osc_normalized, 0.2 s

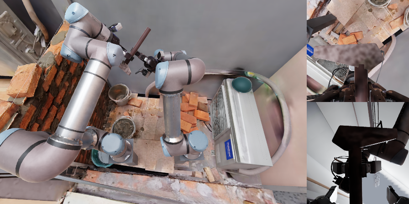R 407 84 1095, -20 55 81, -78 -59 20, 87. L 393 118 1078, 18 -50 -85, 81 57 -16, 23. Camera -186 2 1619, 48 0 -88, -3 -100 -2

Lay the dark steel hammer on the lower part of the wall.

[0.000, 0.000, 0.000, 0.000, 0.000, 0.000, -1.00, 0.037, 0.206, 0.001, 0.102, -0.066, -0.069, 1.00]
